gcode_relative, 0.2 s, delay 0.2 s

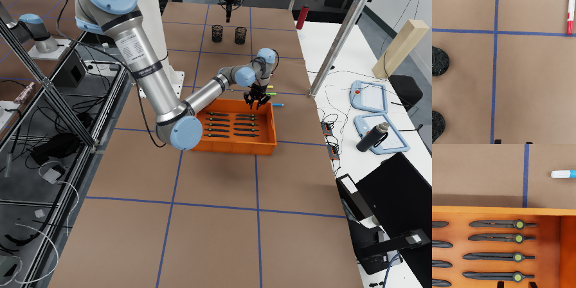R 574 -302 152, 0 0 -100, 100 1 0, 31. L 406 352 276, 0 -1 -100, -1 -100 1, 30. Camera 394 -1140 1009, -1 56 -83, 100 6 3

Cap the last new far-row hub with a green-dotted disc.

T1 G91 G1 X-20.2 Y47.2 Z-12.3 A0.0 B0.0 C0.0 S30.3
